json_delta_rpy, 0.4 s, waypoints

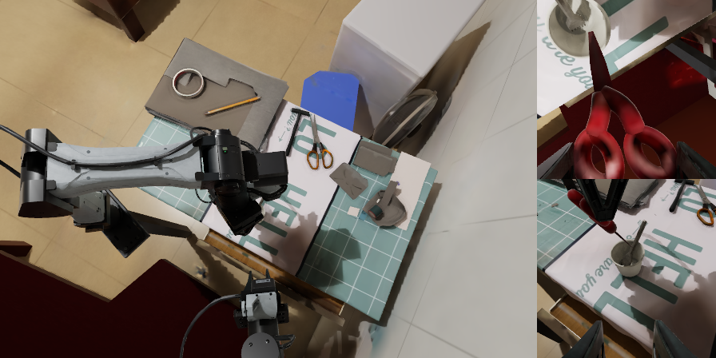R 181 -61 140, 53 68 -51, 79 -62 0, 32. L 233 55 151, -25 -28 -93, -13 -94 32, 60. Camera 236 -34 815, 16 16 -97, 71 -70 0

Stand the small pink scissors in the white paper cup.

{"right": {"position": {"x": 0.0, "y": 0.1, "z": 0.1}, "grip": 0.33}, "left": {"position": {"x": -1.0, "y": -1.2, "z": -10.1}, "rotation": {"roll": -0.6, "pitch": 0.0, "yaw": 0.5}, "grip": 0.46}}
